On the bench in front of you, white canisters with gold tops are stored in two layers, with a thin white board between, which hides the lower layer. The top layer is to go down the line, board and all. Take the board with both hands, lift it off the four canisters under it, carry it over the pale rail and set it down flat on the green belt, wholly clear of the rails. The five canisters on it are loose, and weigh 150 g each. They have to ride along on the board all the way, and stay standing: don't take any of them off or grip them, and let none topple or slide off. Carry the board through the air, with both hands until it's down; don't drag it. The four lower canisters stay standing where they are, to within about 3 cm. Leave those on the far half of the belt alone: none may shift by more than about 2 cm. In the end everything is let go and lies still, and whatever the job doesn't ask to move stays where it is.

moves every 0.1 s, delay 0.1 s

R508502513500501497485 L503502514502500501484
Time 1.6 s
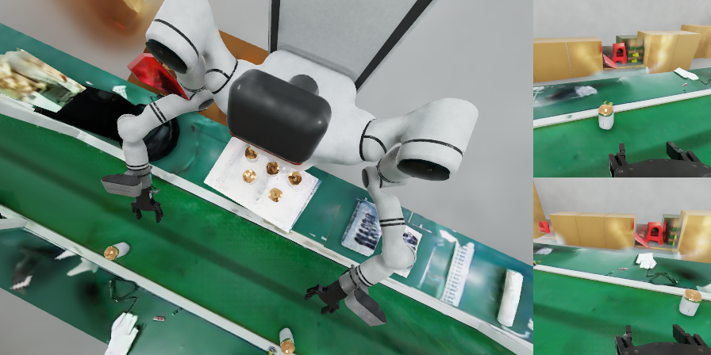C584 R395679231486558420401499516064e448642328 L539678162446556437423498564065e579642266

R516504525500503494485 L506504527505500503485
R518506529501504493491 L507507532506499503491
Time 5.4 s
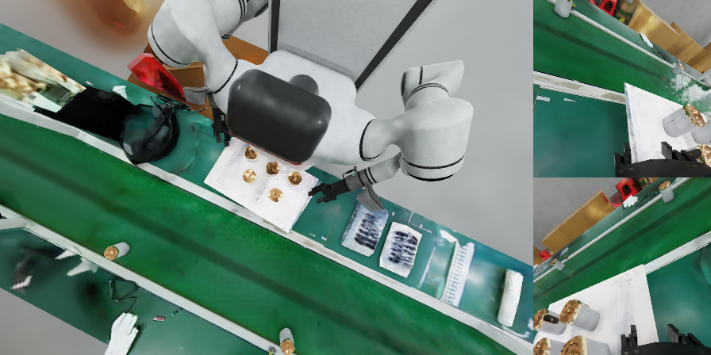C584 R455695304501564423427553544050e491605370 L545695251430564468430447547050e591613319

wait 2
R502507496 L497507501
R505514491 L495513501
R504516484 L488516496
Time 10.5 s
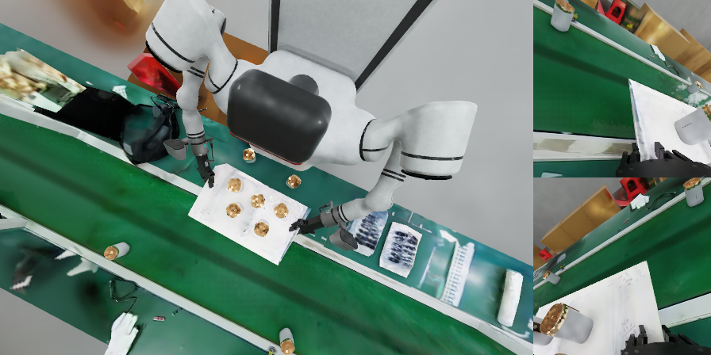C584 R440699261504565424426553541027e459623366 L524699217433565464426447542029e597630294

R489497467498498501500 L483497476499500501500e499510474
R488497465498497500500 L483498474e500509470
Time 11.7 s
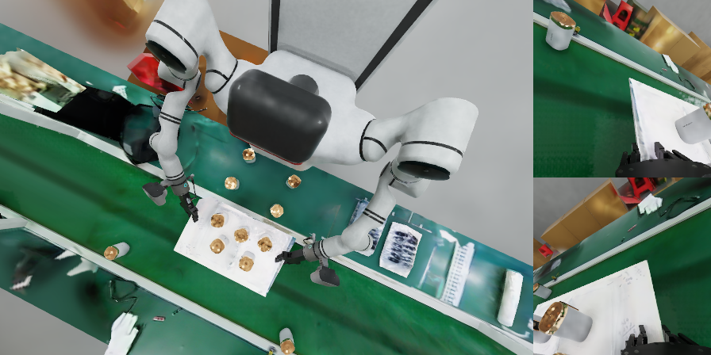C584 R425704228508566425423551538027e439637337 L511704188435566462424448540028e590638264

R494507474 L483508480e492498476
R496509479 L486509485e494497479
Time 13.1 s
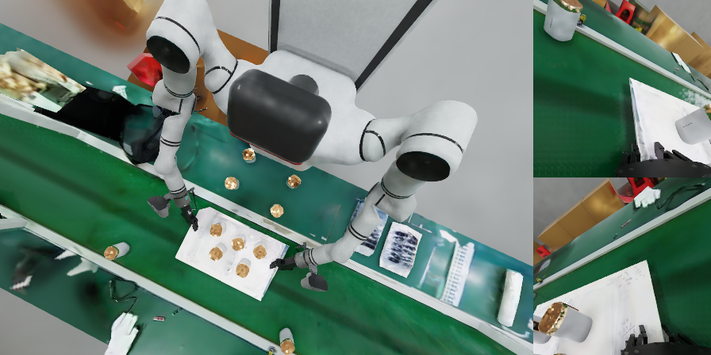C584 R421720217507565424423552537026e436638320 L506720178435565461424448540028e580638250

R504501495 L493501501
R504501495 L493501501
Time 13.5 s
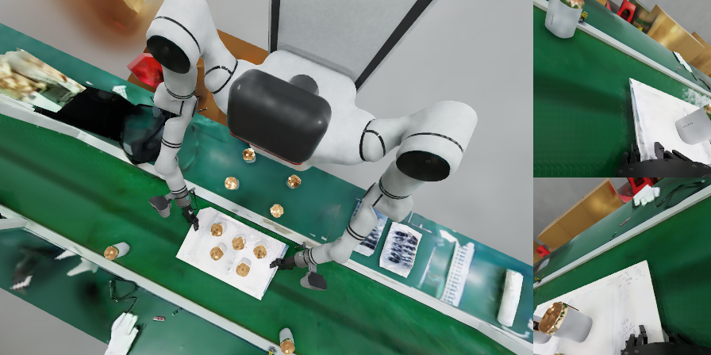C584 R421721217507565424423552537026e436638318 L506721178435565461424448540028e578638250

R504497495e497499499 L493497502
R503497496 L493497502
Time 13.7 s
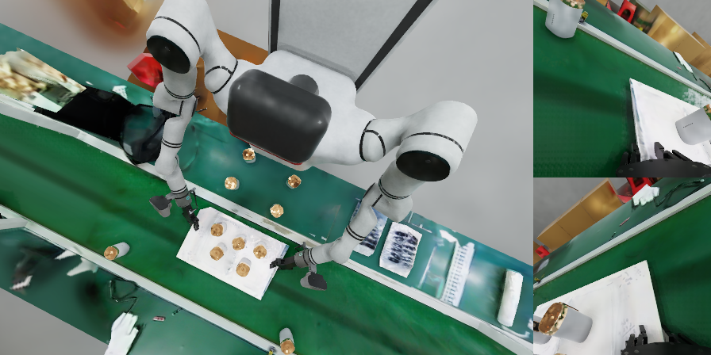C584 R421721217507565424423552537026e436638318 L506721177435565461424448540028e578638250

R503497496 L493497502
R504497496 L493497502
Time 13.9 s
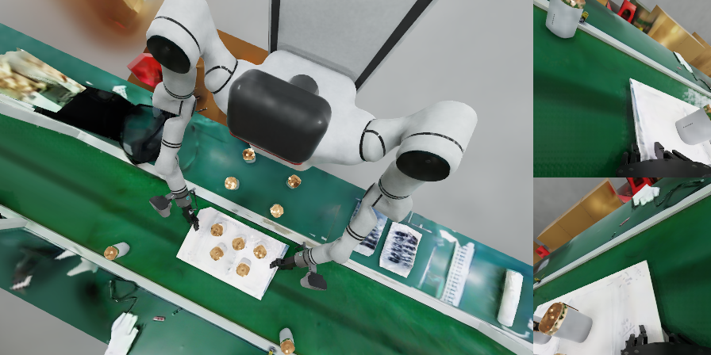C584 R421721217507565424423552537026e436638318 L506721177435565461424448540028e578638250

R504497496 L493497502
R503497496 L493497502
R503497496 L493497502
R504497496 L493497502
R504497496 L493497502
R504497496 L493497502
R503497496 L493497502
R499497498499499499514 L498498500500500502514
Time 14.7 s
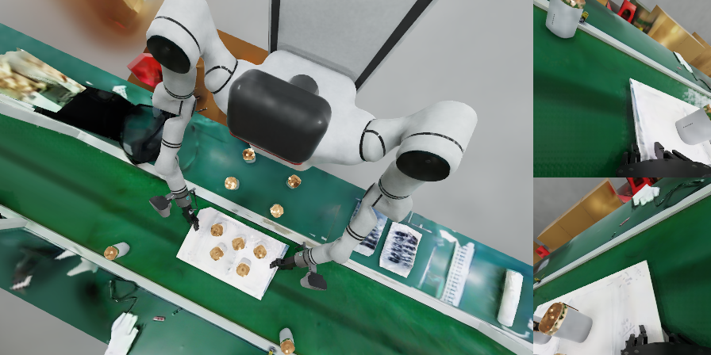C584 R421721217507565424423552537026e436638318 L506721177435565461424448540028e578638250

R495498500 L502498498
R491499501499501500495 L504499497501499501495
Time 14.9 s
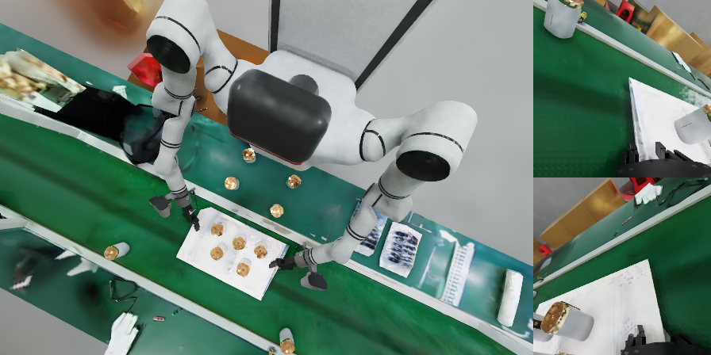C584 R422721217509564424423553535034e435638318 L506721178434564461425447541036e578638250

R488501503500503500488 L507501495500499500488
R488501503500503500491 L506500494499500500491
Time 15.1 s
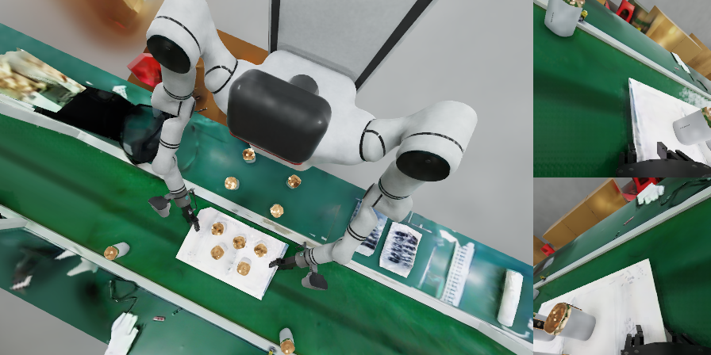C584 R421721217510564424423553535032e435638317 L507721178434564462425447540034e578638249

R489499502 L504498494
R486495504 L509495494
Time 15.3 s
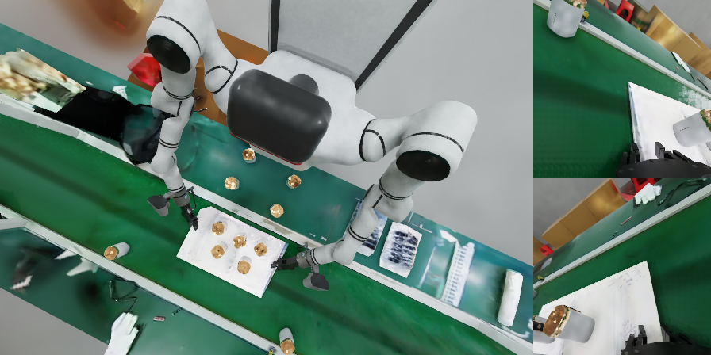C584 R420721218510564424423553535027e435638317 L507721177433564462426446541029e578638249

R482492507 L518494493
R500500500500500500500 L500500500500500500500
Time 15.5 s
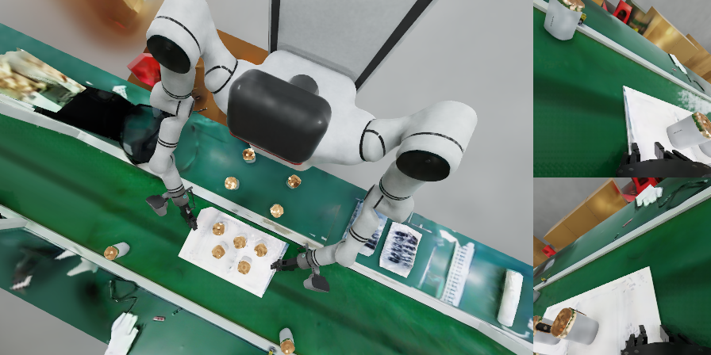C584 R419719218510563423423554534026e434637318 L508719177432563462427446541028e579638249

R500500500 L500500500
R497498500 L501497498
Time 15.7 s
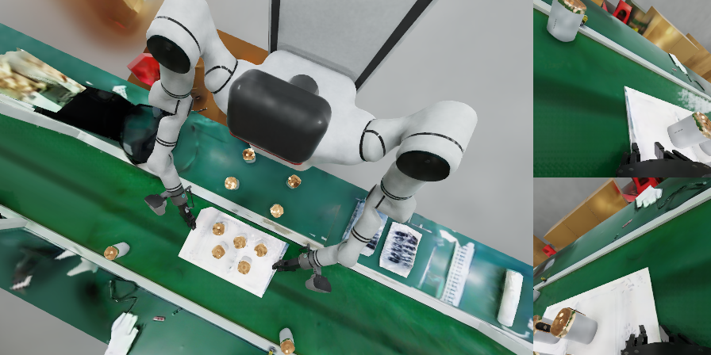C584 R420719218512563423423554533026e434637318 L508719178431563463428445542028e580638249

R487500503500503501500 L509500494
R491502503500503501500 L507503497
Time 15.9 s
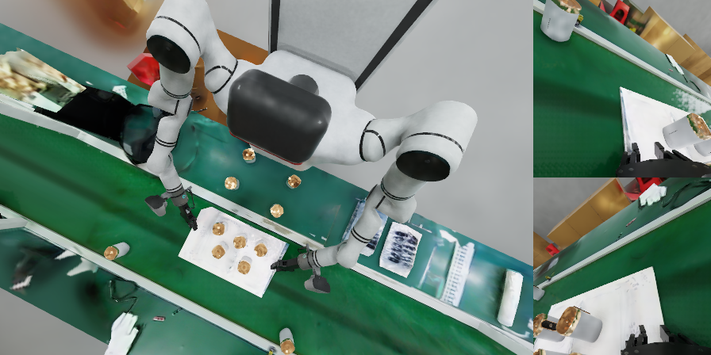C584 R420718218513563423423555532026e433637318 L507718177431562464428445542028e580638249

R491502502500503501500 L506503496
R492501501 L505502496
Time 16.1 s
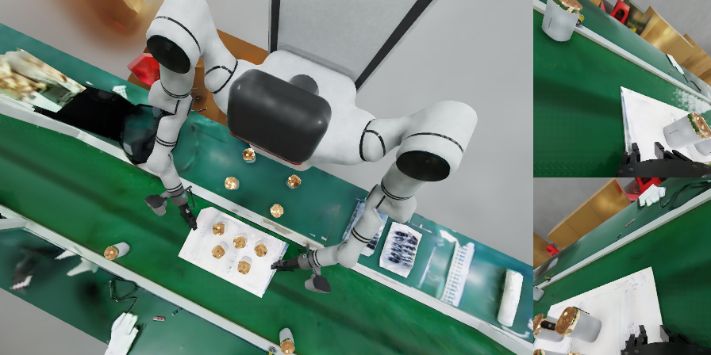C584 R420719218512563423423555532026e434637318 L508718177431562464428445542028e580638249

R492501502 L505502496
R495501501 L503501497
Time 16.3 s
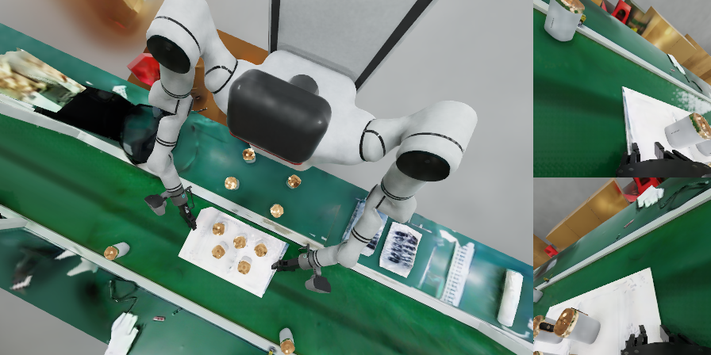C584 R419719218511563423423555533026e434637319 L508718177431563463428445541028e580638249

R496501501 L503501498
R498501501
